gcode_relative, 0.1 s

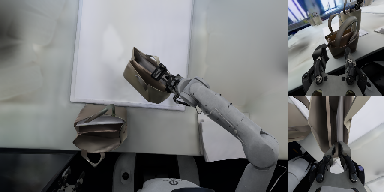R 540 -5 290, 28 33 -90, 77 -63 0, 8. L 144 405 289, 92 -38 -9, -39 -89 -24, 52. Camera 394 149 1598, 6 -4 -100, -1 -100 4

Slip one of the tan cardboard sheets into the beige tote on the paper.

T1 G91 G1 X-3.6 Y-3.9 Z9.2 A0.0 B0.0 C0.0 S6.8
T2 G91 G1 X0.0 Y0.0 Z0.0 A0.0 B0.0 C0.0 S51.9
